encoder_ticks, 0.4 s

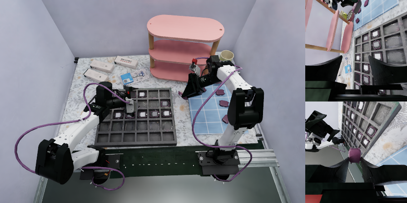R joints 3 100 78 -63 -58 -11, 287 -147 182, 1 85 -53, 29 -51 -81, 40. L joints -20 63 37 -3 46 68, 278 99 188, 33 -88 -33, -73 -2 -68, 90. Camera -197 9 938, 51 1 -86, -2 -100 -3
2084,3182,2939,1329,1386,1927,40,1822,2770,2472,2016,2571,2821,90

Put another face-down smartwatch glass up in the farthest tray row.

2153,3110,2835,1604,1289,2405,28,1753,2784,2352,2492,2635,2714,91
